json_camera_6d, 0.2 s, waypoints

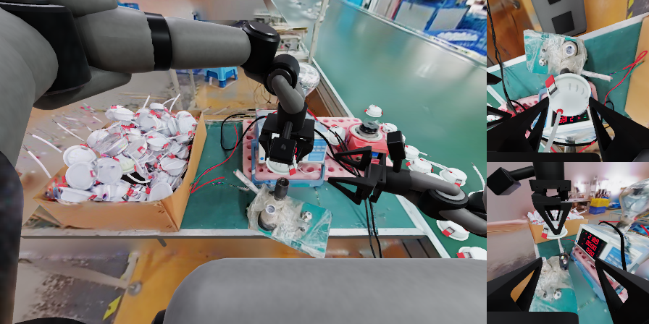R 222 14 471, -88 -22 42, 46 -62 63, 88. L 96 -16 477, 0 70 71, -96 -21 21, 67. Base. Camera 556, 0 -70 -72
{"right": {"position": [0.222, 0.014, 0.471], "rotation": [-0.122, -0.752, -0.648, 0.464, -0.620, 0.632], "gripper": 0.088}, "left": {"position": [0.096, -0.016, 0.477], "rotation": [-0.292, 0.679, -0.674, -0.956, -0.207, 0.206], "gripper": 0.067}, "base": [0.000, 0.000, 0.000]}

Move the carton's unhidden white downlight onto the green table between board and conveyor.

{"right": {"position": [0.211, 0.011, 0.471], "rotation": [-0.120, -0.743, -0.659, 0.431, -0.637, 0.639], "gripper": 0.090}, "left": {"position": [0.114, -0.014, 0.476], "rotation": [-0.323, 0.673, -0.666, -0.947, -0.229, 0.227], "gripper": 0.045}, "base": [0.000, 0.000, 0.001]}
